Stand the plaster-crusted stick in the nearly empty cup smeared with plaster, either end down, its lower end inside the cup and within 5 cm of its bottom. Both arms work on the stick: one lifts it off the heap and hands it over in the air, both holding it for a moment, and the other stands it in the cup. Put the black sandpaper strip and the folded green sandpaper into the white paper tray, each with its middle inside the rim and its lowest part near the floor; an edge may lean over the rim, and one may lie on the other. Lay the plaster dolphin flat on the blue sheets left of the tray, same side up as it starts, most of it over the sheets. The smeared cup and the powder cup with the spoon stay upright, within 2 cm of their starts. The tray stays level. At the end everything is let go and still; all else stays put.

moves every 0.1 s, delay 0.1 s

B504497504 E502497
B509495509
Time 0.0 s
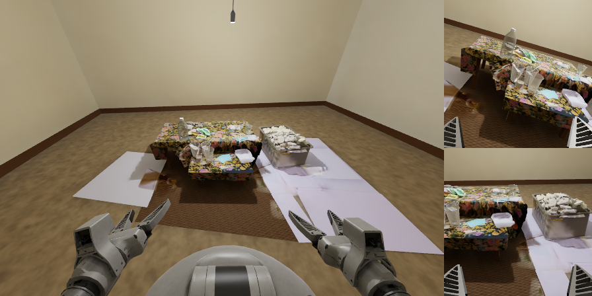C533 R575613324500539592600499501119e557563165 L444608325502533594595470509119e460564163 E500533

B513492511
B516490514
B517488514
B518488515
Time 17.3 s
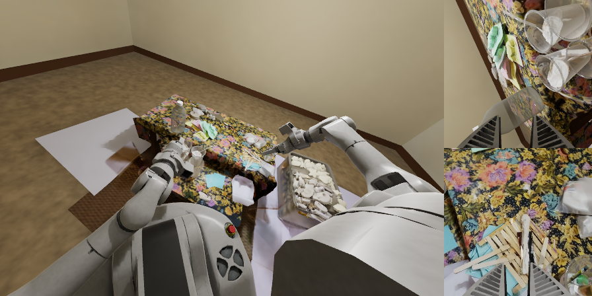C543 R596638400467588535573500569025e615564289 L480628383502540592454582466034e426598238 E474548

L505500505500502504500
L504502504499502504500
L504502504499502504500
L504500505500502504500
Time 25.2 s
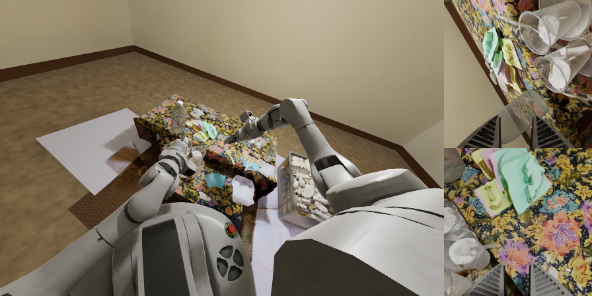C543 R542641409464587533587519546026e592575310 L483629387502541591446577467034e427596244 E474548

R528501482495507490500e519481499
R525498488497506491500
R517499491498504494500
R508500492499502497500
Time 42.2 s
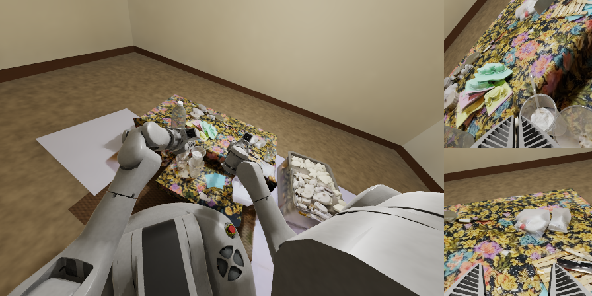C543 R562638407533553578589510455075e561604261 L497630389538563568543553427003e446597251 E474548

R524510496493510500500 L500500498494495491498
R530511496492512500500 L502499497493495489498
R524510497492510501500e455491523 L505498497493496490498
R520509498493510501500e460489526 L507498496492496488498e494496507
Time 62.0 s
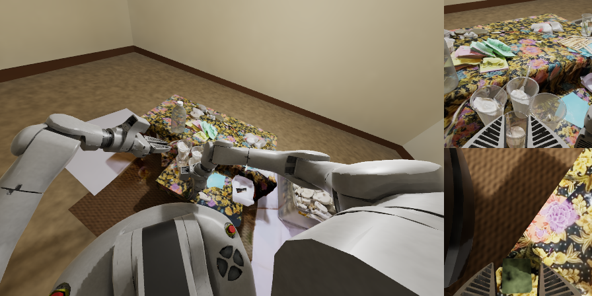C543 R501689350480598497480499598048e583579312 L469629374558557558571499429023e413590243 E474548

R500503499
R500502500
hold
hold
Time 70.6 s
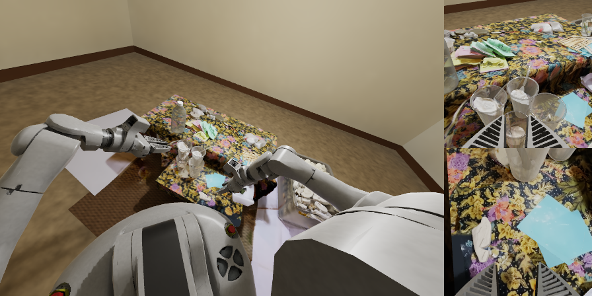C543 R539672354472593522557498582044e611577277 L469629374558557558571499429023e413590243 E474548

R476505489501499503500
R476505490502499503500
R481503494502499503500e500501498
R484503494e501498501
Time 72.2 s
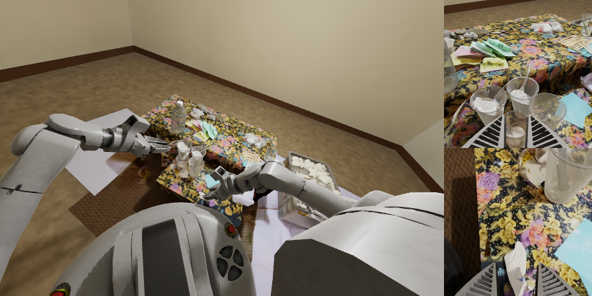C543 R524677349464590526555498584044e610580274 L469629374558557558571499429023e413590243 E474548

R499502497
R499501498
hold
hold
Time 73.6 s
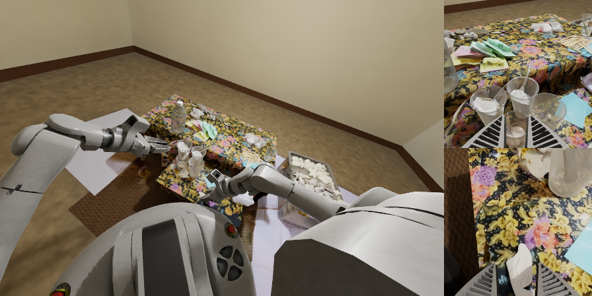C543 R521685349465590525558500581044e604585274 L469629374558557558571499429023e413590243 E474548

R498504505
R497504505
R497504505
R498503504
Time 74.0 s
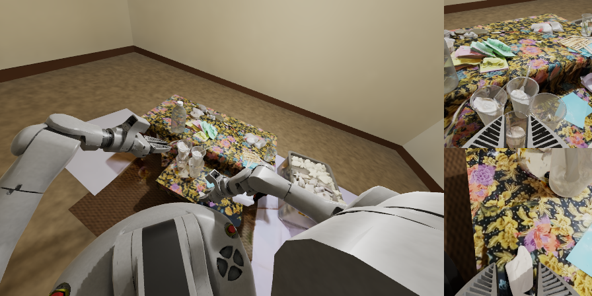C543 R520687350465590525559500581044e603586274 L469629374558557558571499429023e413590243 E474548

R498502504
R498502503
R498500503
R499499502
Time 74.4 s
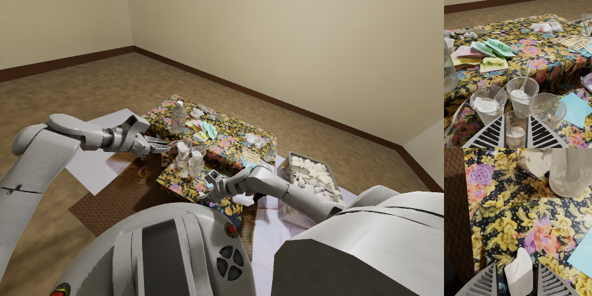C543 R519688350465590526559500581044e602587275 L469629374558557558571499429023e413590243 E474548

hold
hold
hold
hold
hold
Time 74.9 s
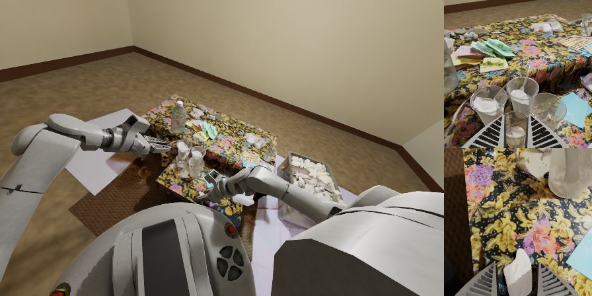C543 R519688351465590526559499581044e602587275 L469629374558557558571499429023e413590243 E474548

hold
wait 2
R500500500500501500474
R500500500500501500474
R501500501500501499489
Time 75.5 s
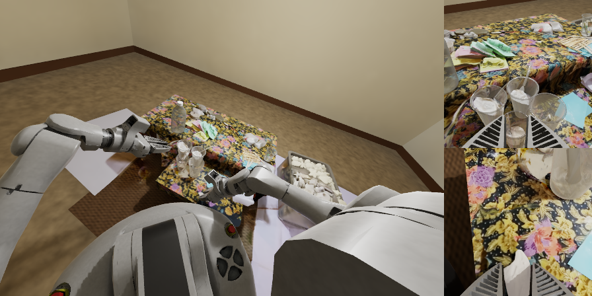C543 R519688350465590526559500581030e602587274 L469629374558557558571499429023e413590243 E474548

R502500501500500499489
R501500501500500500489
hold
hold
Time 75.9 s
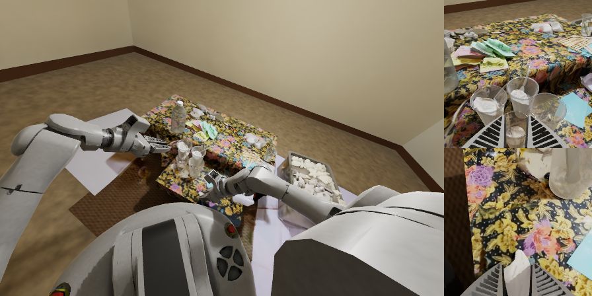C543 R519688351466590526559499581029e602587275 L469629374558557558571499429023e413590243 E474548

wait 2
R501497502
R502494504
R508490514
R514487523
R511491519
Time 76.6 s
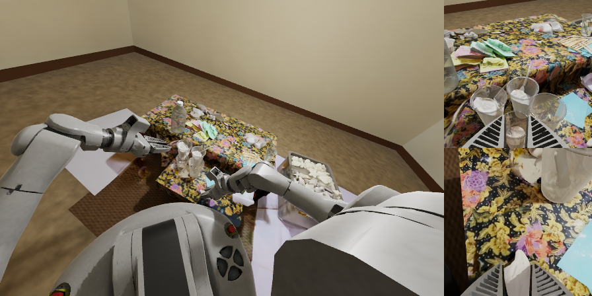C543 R521685355465590526559500581029e603586277 L469629374558557558571499429023e413590243 E474548

R511496519
R514498525
R518497533
R512498523
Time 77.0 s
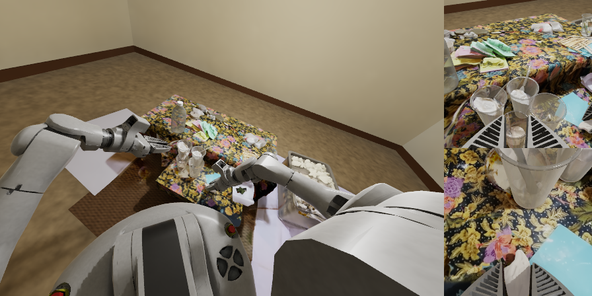C543 R526683364465590526559500580029e604583282 L469629374558557558571499429023e413590243 E474548

R511500520
R511503519
R512503521
R509502517
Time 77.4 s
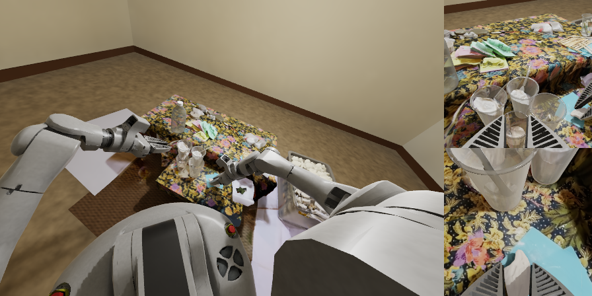C543 R531683372465590526560500580029e603582287 L469629374558557558571499429023e413590243 E474548

R506501511
R504503508
R504506506
R503505506
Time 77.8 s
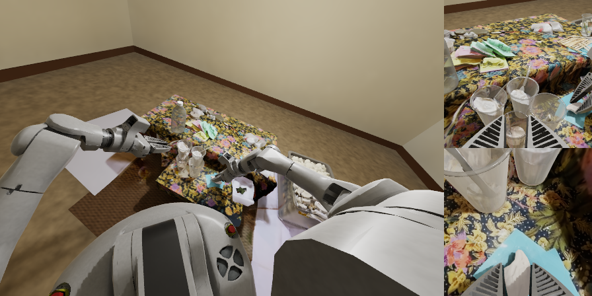C543 R534684377465590526560499580029e602581289 L469629374558557558571499429023e413590243 E474548

R502504505
R501504504
R501504502
R500505502
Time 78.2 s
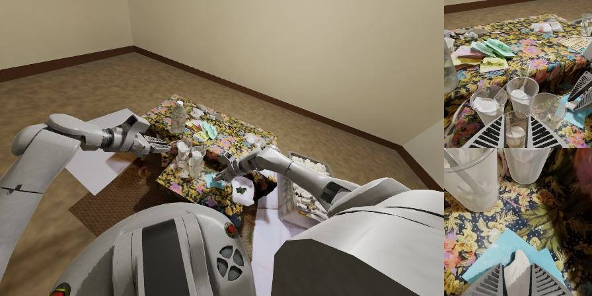C543 R535685380465590526560499580029e602581290 L469629374558557558571499429023e413590243 E474548

R501506502
R500504501
R499502499
R499502498
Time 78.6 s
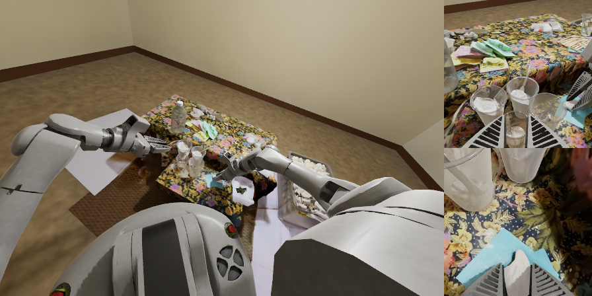C543 R536687381465590527560499580029e601582291 L469629374558557558571499429023e413590243 E474548

R499502498
R499502498
R499502498
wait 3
R500501500500500500514
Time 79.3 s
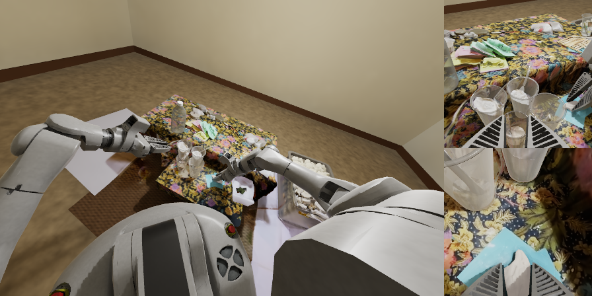C543 R535687380465590526559499581029e601582291 L469629374558557558571499429023e413590243 E474548

R500500500500500500513
R500500500500500500509
hold
hold
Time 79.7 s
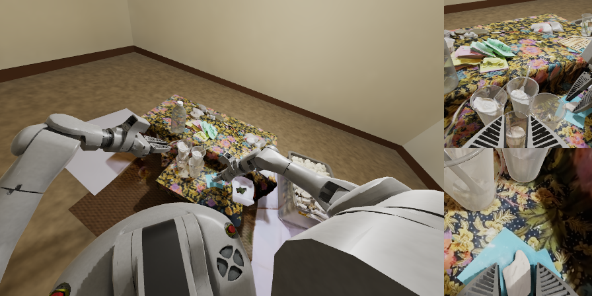C543 R535687380465590526559499581040e601581291 L469629374558557558571499429023e413590243 E474548

hold
R502496498
R503492497
R511479493
R518470489
R526466480
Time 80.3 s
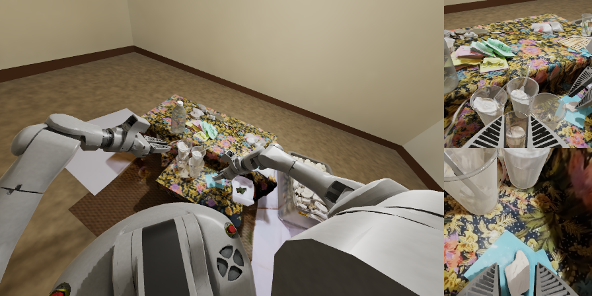C543 R537680379464589527559499581040e605578289 L469629374558557558571499429023e413590243 E474548

R531465474
R528473473
R522482474498499498500e515486481
R512493483e505498487
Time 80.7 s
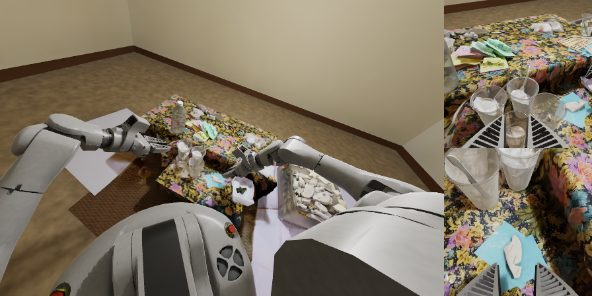C543 R546664374465589528559498581040e616567284 L469629374558557558571499429023e413590243 E474548

R505505486497500499500
R501502496
hold
hold
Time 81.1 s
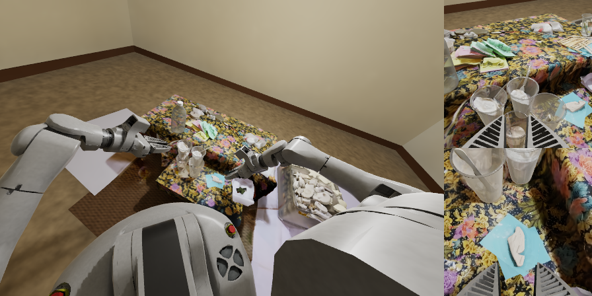C543 R548663371466590527559499581040e617566282 L469629374558557558571499429023e413590243 E474548

R500501498
hold
hold
hold
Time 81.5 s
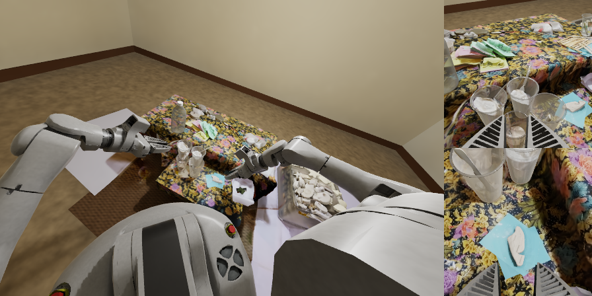C543 R549663371466590527559499581040e617566282 L469629374558557558571499429023e413590243 E474548

hold
hold
hold
hold
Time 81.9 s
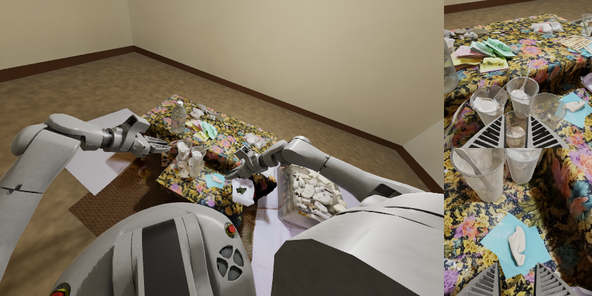C543 R549663371466590526559499581040e617566282 L469629374558557558571499429023e413590243 E474548

hold
hold
hold
hold
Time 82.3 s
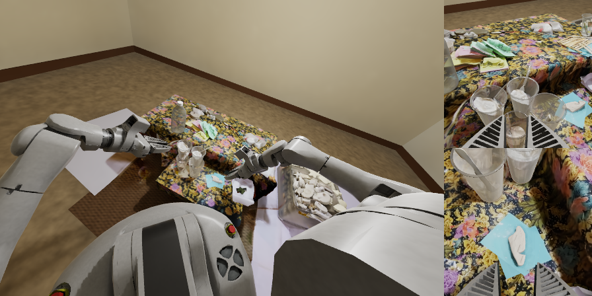C543 R548663371466590526559499581040e617566282 L469629374558557558571499429023e413590243 E474548

done
